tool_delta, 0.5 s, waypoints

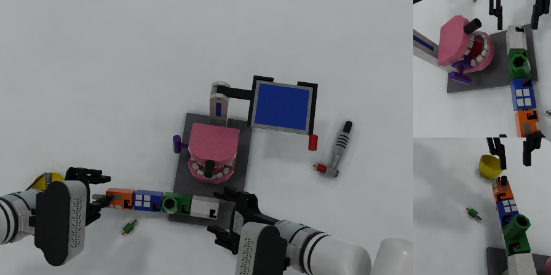R 20 955 210, -58 70 41, 17 -40 90, 42. L -158 919 235, 44 81 39, -6 46 -89, 26. Camera 1029, 0 94 33, 100 0 0

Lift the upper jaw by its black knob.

R513508483503495541501 L536460498514524468500
